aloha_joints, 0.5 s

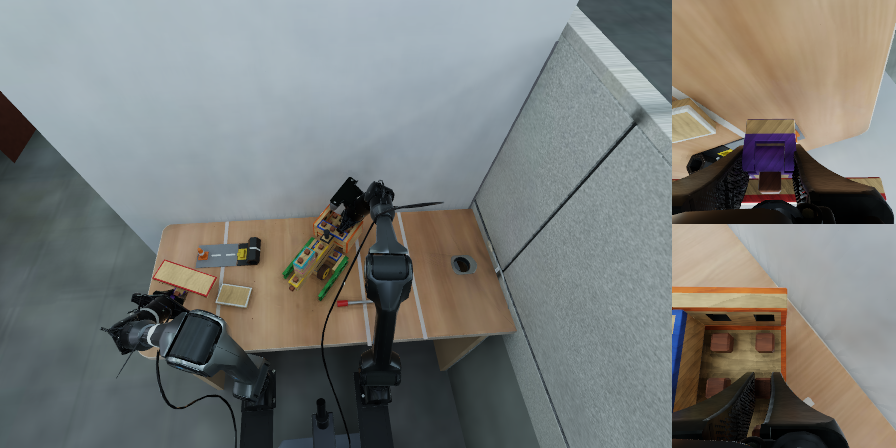R joints -5 116 -93 28 58 -69, 465 -94 106, 29 40 -87, 81 -58 0, 13. L joints 70 91 -48 -55 56 -52, 225 386 98, 69 -6 -72, 28 94 19, 31. Camera -173 -37 1026, 56 -3 -83, -4 -100 0
[1.229, 1.594, -0.834, -0.959, 0.986, -0.909, 0.31, -0.082, 2.028, -1.621, 0.484, 1.020, -1.208, 0.13]

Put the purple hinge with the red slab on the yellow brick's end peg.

[1.021, 1.267, -0.708, -0.835, 1.039, -0.175, 0.00, -0.082, 2.028, -1.621, 0.484, 1.020, -1.208, 0.00]
